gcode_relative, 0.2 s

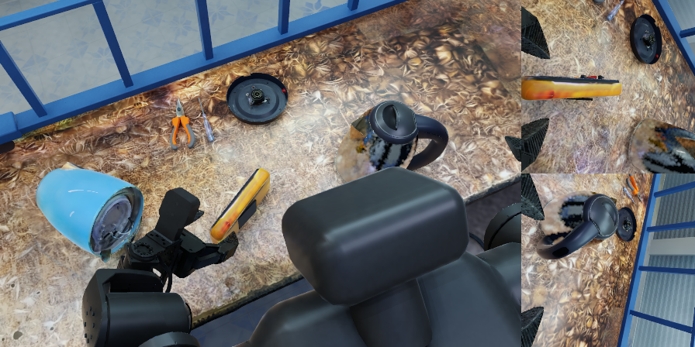R 269 -445 260, 75 29 -60, 39 -92 4, 95. L 327 103 109, 43 -60 -67, -81 -58 0, 71. Camera -31 147 951, 45 -17 -88, -35 -94 0

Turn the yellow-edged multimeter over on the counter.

T2 G91 G1 X0.6 Y-0.2 Z-0.2 A0.0 B0.0 C0.0 S70.4
